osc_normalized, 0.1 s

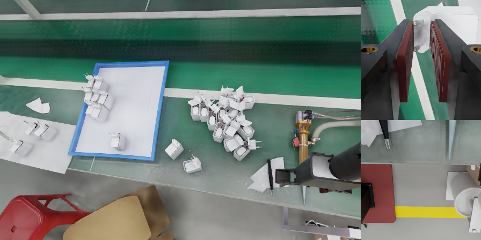R 446 -430 117, 0 3 -100, 0 -100 -3, 86. L 510 603 194, 64 -22 -73, -68 27 -68, 13. Camera 330 -252 765, 37 24 -90, 17 -97 -18

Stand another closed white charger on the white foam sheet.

[0.000, 0.000, 0.000, 0.000, 0.000, 0.000, -1.00, -0.004, 0.022, -0.125, -0.006, -0.004, 0.003, 1.00]
